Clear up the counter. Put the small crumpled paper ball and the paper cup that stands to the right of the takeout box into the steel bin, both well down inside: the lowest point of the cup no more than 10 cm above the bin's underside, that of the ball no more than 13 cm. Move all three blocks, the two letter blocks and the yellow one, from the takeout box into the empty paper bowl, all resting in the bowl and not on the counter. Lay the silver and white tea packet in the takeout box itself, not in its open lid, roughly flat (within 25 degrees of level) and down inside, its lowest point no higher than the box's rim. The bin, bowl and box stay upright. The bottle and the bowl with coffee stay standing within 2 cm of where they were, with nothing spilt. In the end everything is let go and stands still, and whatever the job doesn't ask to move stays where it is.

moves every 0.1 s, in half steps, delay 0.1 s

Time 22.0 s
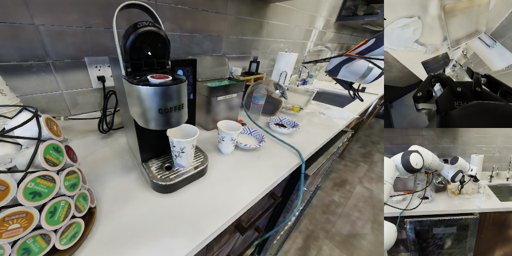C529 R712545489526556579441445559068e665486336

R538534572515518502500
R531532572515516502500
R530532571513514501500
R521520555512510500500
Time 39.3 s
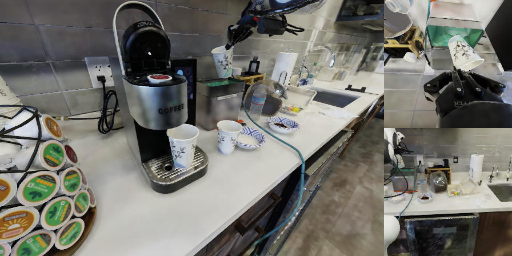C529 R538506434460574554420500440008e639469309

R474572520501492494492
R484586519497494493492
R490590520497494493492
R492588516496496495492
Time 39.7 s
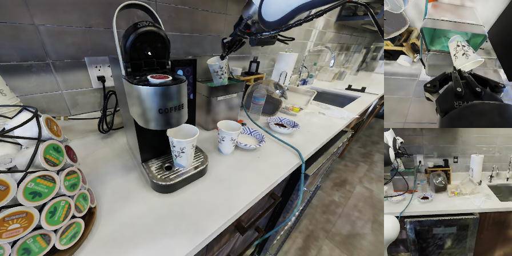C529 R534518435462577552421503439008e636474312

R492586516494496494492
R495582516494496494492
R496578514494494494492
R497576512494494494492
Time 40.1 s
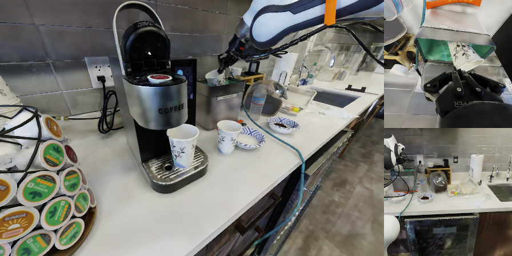C529 R534532437466580549421504438008e633479315

R498574511492494493492
R498568508492496493492
R498562508490496494492
R498554508489498496492
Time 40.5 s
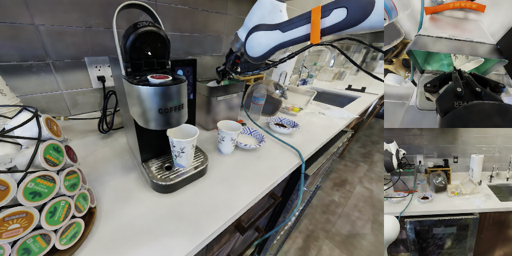C529 R534544437469583546422505438008e631484318

R497548510488498497492
R496546511487500499492
R494544510485502498492
R494546510484502500492
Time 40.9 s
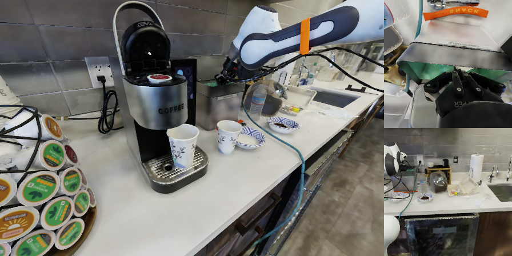C529 R534552438473587542421505439008e629490320

R491546511484502500492
R490532508489502503522
R490516508492500505522
R491504504494500506521
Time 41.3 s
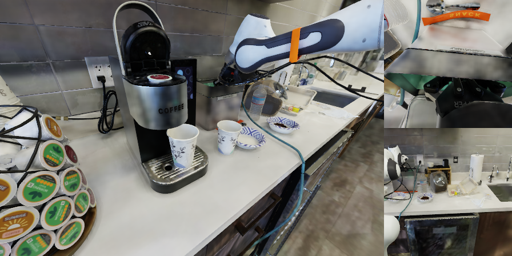C529 R535559439476589538420504440013e627497323

R493496500494500506512
R494494499494500506500
R495494497494500506500
R495496497494500506500
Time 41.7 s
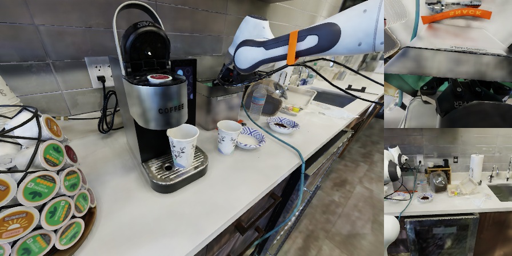C529 R534559440476589538420504440030e627499324

R497498498494500506500
R498500496494500506500
R498500496494500506500
R498500496494500506500
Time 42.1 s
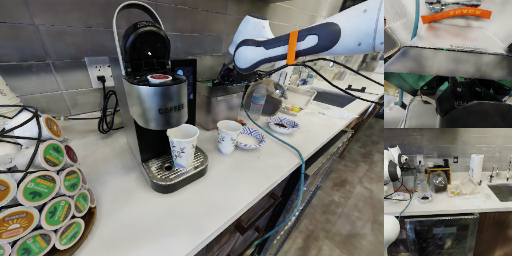C529 R534559440476589538420504440030e627499324

R496500495494500506500
R496500495494500506500
R496500495494500506500
R497484493499498506500
R497468493502496508500
R499444490508494510500
R502422485514490511500
R506408478515490509500
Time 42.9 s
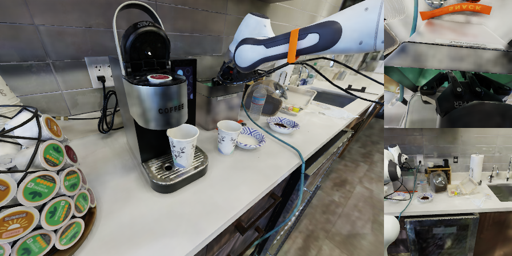C529 R532556441473587541420503440030e627498323

R513402470514490508500
R518400466512492507500
R521400466510496506500
R539414451506502506500
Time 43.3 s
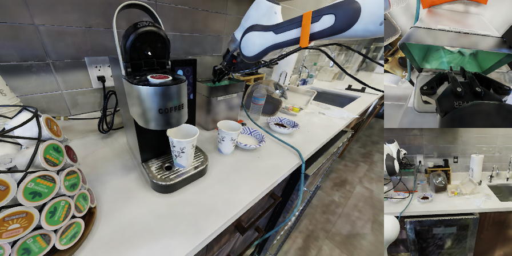C529 R531541441466582546421503438030e629488320

R556430438501508505500
R585452420498512503500
R611466408495514501500
R637478400496510500500
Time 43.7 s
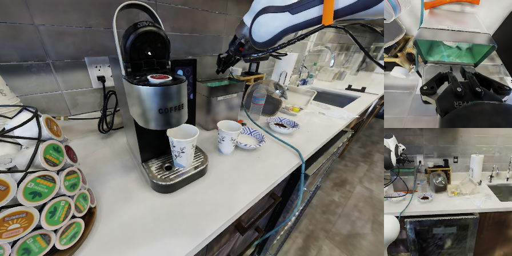C529 R535530436465580549419501441030e634477314

R656484395497506498500
R671494405495504497500
R681500412493504496500
R687508437491506495500
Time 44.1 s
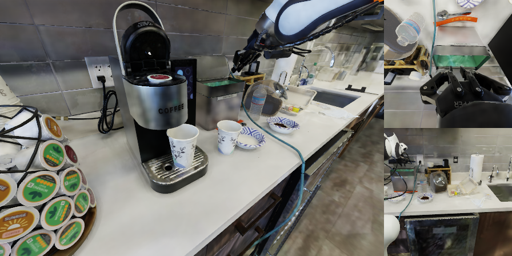C529 R553527428467581549416500445030e644463304

R690514460490506494500
R691522484488508493500
R690528502485510493500
R687530512484510492500
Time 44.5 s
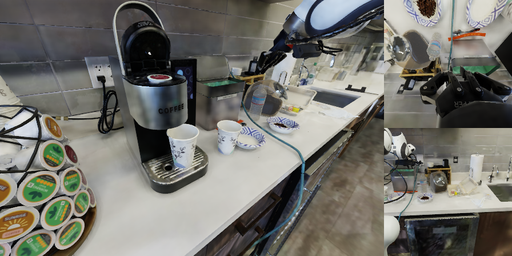C529 R579529427474584547413500451030e655455298

R682530518481512493500
R676530521481512493500
R672530524481512493500
R662534534481510493500
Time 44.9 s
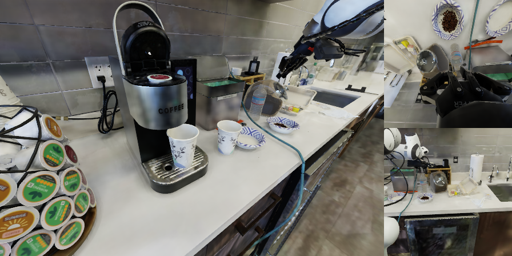C529 R607534433482589542409500459030e661454299

R651540544481508493500
R637550563481508493507
R627562581481508493507
R615576597480508495511
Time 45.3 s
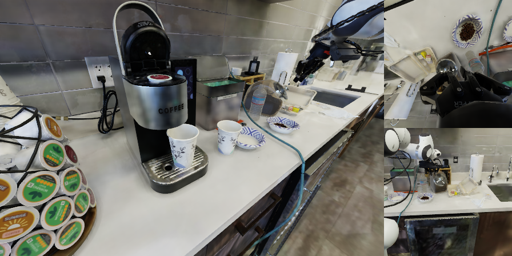C529 R631539440488593534406501466034e663456304

R607586609480506495506
R595592618481504496510
R588594622484504495506
R566598623488502497500
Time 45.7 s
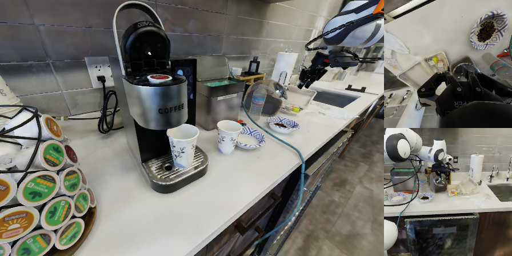C529 R649551452493597525404501472046e663467319

R548600622491500499500
R525598613
R512596605
R501584580501494503500
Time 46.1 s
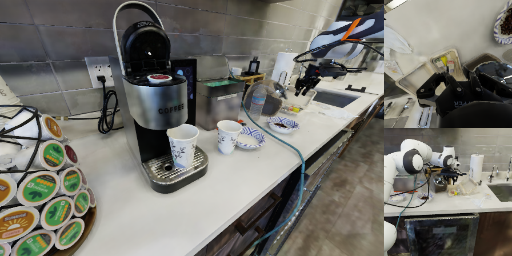C529 R658566467496598519403501474048e663485334

R496570561502494504500
R495542539502496504500
R495516525502496504500
R498496515501496505500
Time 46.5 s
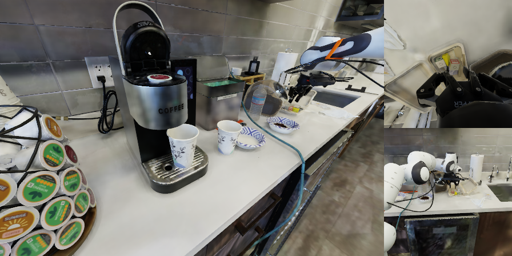C529 R658578475497598520404502473048e664499342

R499488509501498505500
R501488505500498507500
R502492501
R502496501
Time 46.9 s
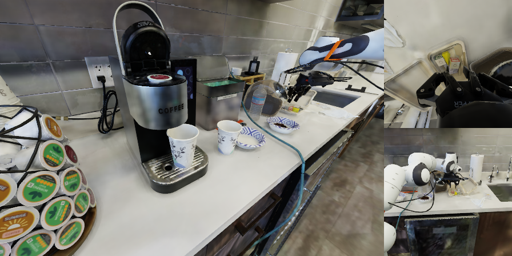C529 R657577476497598520404502473048e665502343

hold
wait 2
R501502498504496505500
R501504498510496506500
R500510496518494509500
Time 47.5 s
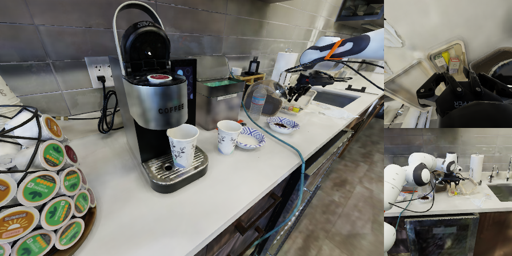C529 R657577476495598521404501473048e665501343

R499514486524494510500
R499514474526494511500
R499512462527494509500
R498502457517494506500
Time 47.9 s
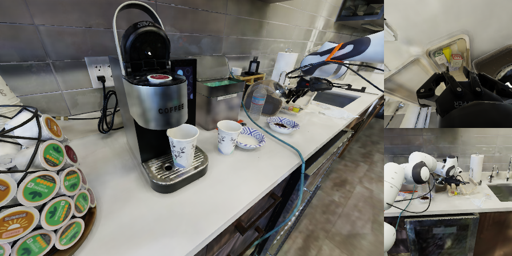C529 R657580480490594533404500471048e665497341

R499496455510496503500
R500488461
R501484468
R502486473
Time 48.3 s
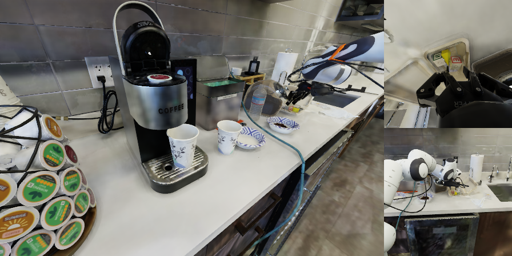C529 R657582478488592538405500469048e665492339

R500490477
R501492479
R501494479
R502492480
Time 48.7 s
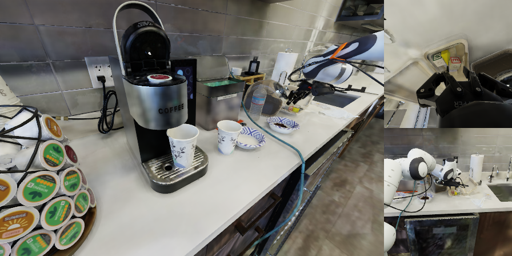C529 R657581477488592538405500469048e665491338

R501492482
R501490482
R501490482
R501490482
R501492482
R501492482
R501496479
R502500480
R502504480
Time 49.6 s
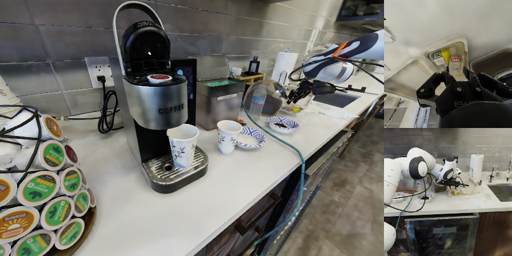C529 R657580477488591539405500469048e665490338

R502504480
R502506480
R501510482
R500514484
R500522488
R498528492
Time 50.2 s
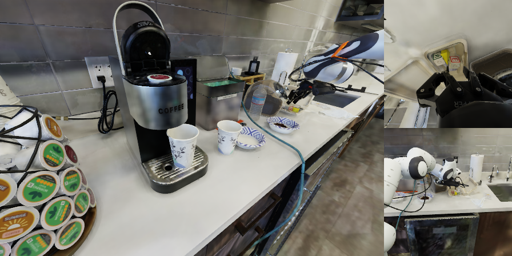C529 R656580476487591539405500469048e665490338

R499534495
R498540499
R500536500
R502530501
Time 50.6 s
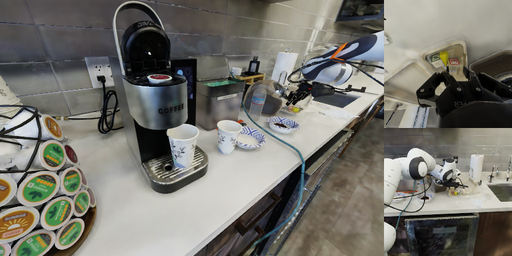C529 R656583476487592538405500469048e665490338

R503520502
R503514502
R503512502503500499460
R503512502503500499460
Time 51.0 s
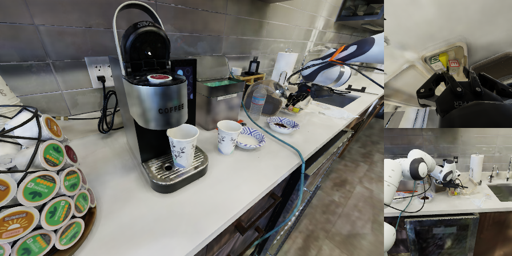C529 R656584476487592538405500469047e664491338

R502512501500500500460
R503514499500500500464
R503514499500500500465
R503514499500500500465
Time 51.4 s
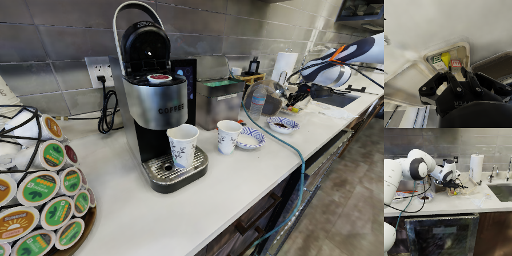C529 R656584476487591539405500469036e665491338

R503514499
R503514499
R505498496
R506482494
R509456485
R513428475
R513402447
R514388418
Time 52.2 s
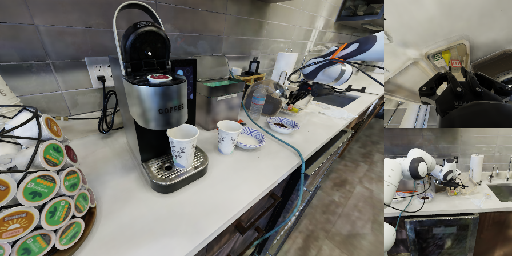C529 R656580477487591540405500469036e665489337

R506400378
R495416348495498497490
R478444319493498496490
R466466300496498495490
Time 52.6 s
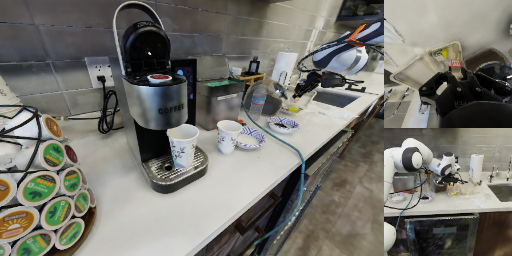C529 R656566467486590541405499469036e665476328

R477484337496500495490
R490492380
R507494425497504498490
R518494455498504496490
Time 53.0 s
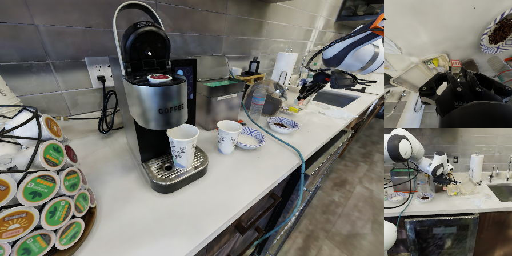C529 R650564449485591539406499467036e665464316

R519494472498504496490
R513492478
R511492481
R509490482
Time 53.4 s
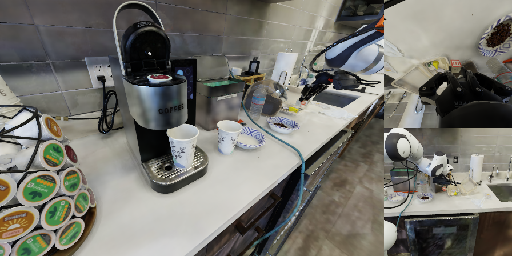C529 R651564447485591538406499467036e665462314

R509490482
R509490482
R509490482
R509490482
R509492482
R505494484
R502496489
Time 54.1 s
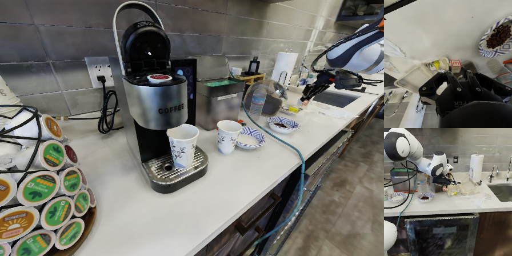C529 R652563446487591538405500468036e665461313

R500498496
hold
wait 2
R478504475
R454506452
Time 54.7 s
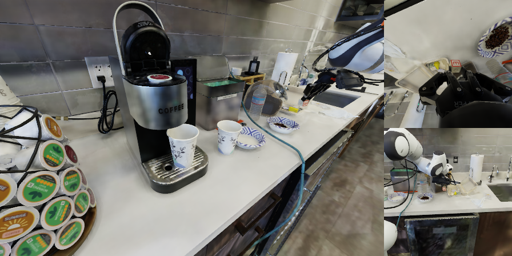C529 R652563445487592538405500468036e665460312

R421508422502492501490
R396506401502484501490
R388502395502466501490
R387496400502454501490
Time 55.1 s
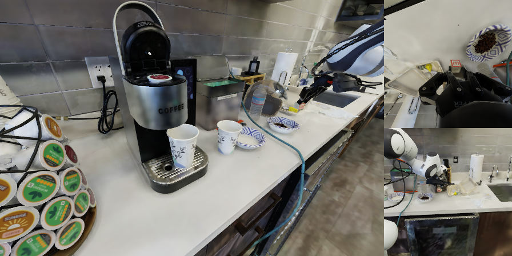C529 R641565436486592537407500464036e664458307

R392492407502442501490
R396492417502438501490
R397494419502434501490
R394496420501434503490
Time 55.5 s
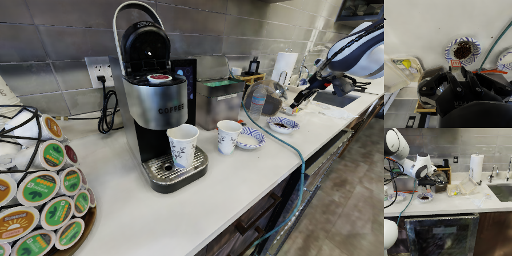C529 R623565422477592533420501441036e664454301

R392496419499432502490
R394494420498432503490
R393494422498432503490
R392492424500434504490
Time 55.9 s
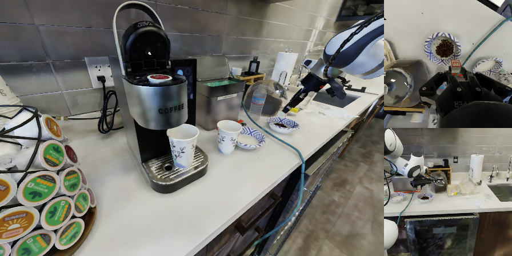C529 R607565410468592523443501418036e663453297

R388494430500440504490
R384494437500444504490
R376496449500454504490
R371496462499462506490
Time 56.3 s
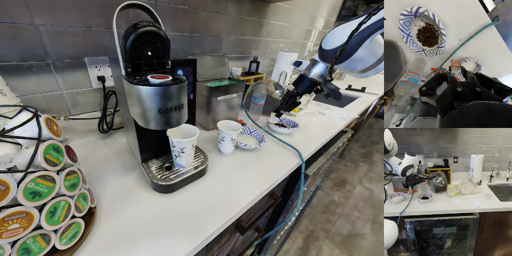C529 R591565398463592513469501405036e661453296

R367500481499474506490
R364508493498482503490
R370518504498488503490
R374526511496494502490
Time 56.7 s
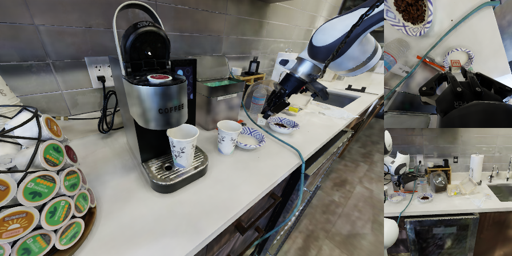C529 R574564391461592509481501402036e657454297

R397542516
R415554521
R442568523
R460576525
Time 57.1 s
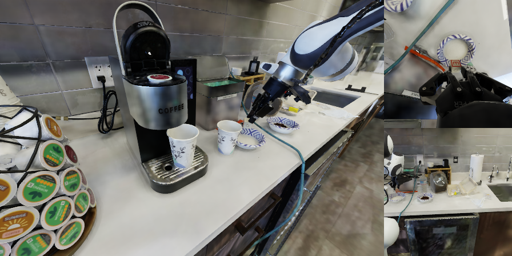C529 R561569389461592506484500401036e651458302

R472574523
R477568523
R478554522
R478544522
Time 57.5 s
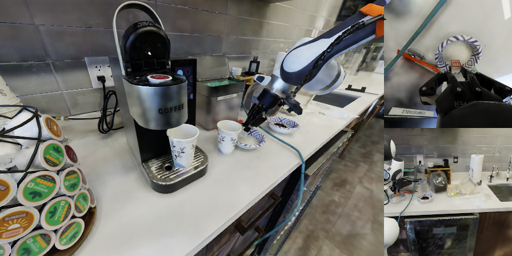C529 R560579390462592506483500401036e648462306

R479528520
R479516520501498505490
R480508518501498505516
R480504518501498505516
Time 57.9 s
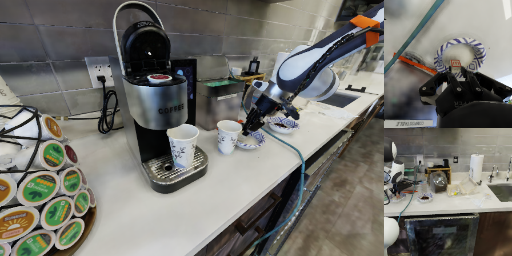C529 R559583390462592506482500402036e646464308

R481504516501498505516
R481504516501498505516
R481494516501498505510
R483482518501498505500
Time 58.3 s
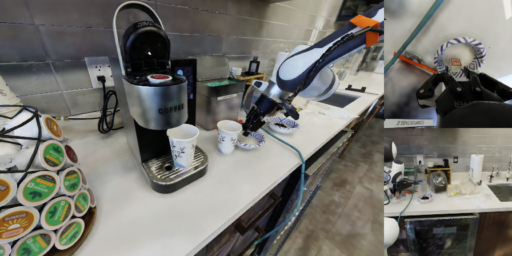C529 R559583390462592507482500402052e646464308

R484454516501498505500
R486428512
R514414511
R543406510
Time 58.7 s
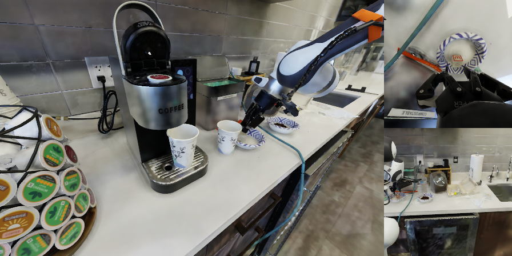C529 R558578392461592508483501402054e647463307

R597424516
R643446518
R670468523496502500500
R677478527496504500500
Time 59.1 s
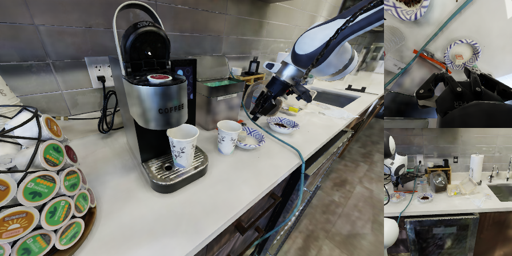C529 R570567396461592509482502402054e654458302

R668484538496512500500
R655484549496518500500
R643488565495526501500
R636492577494530499500
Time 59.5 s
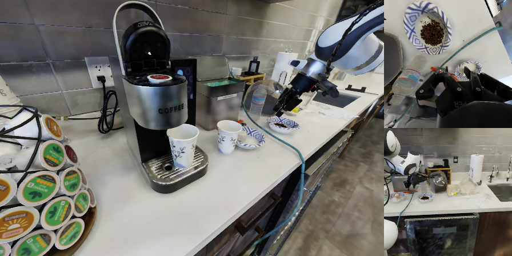C529 R597565403464593511473501404054e662454299

R633494589494536499500
R630496599492540498500
R628496609493542496500
R627502618491542495500
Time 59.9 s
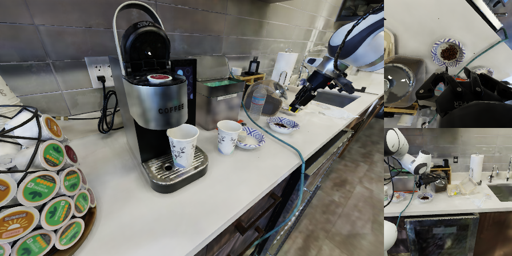C529 R619564415469594516455501411054e665454300

R627506623491544495495
R628510625491544495495
R626512629491542495495
R625514631492540493500
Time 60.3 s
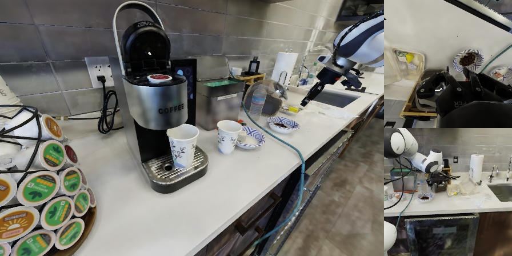C529 R641563429476595520436500423048e667457307

R613514635491534495500
R602516641493530496500
R584518648495520497500
R572522653497514498500
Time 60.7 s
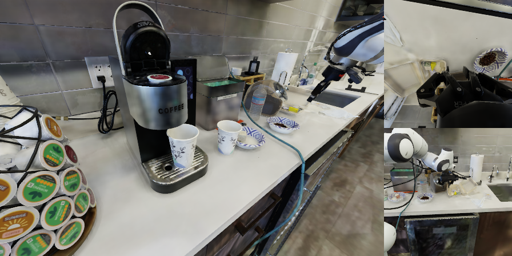C529 R659563445483596522423501436048e669464317

R558526656496506500500
R552530659
R537554644
R523578628
